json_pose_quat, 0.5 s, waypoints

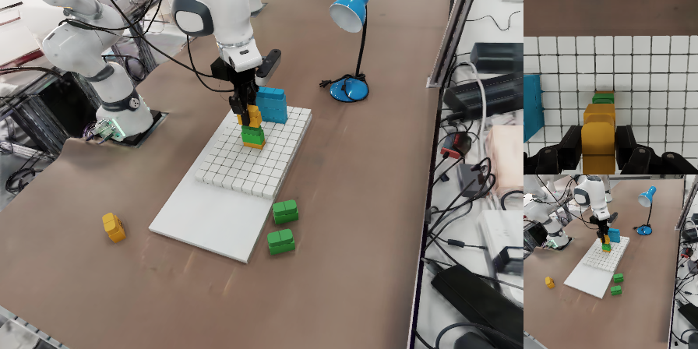R 493 -1 157, 0 -1 -100, 0 -100 1, 31. Camera 857 -626 722, -33 57 -75, 92 37 -12
{"arm": {"position": [0.493, -0.001, 0.157], "rotation": [0.003, 1.000, 0.000, -0.001], "gripper": 0.031}}

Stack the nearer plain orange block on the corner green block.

{"arm": {"position": [0.492, -0.001, 0.146], "rotation": [0.003, 1.000, -0.002, -0.001], "gripper": 0.000}}
